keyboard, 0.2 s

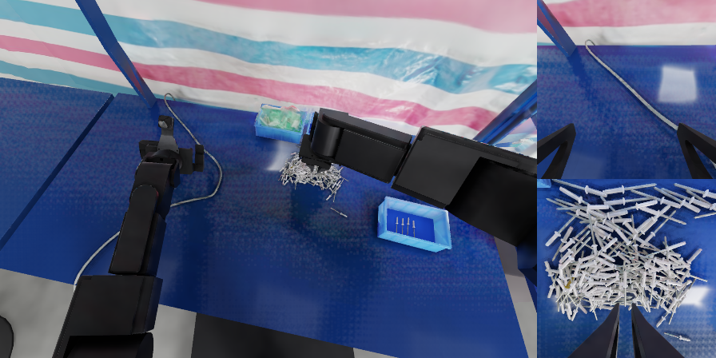R 130 539 347, 0 100 0, 97 0 -26, 12. L -233 507 393, -6 52 85, 99 13 -1, 99. Base. Camera 584, 1 86 50, 100 -1 0

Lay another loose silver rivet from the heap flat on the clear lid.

R> f4 w2 x1
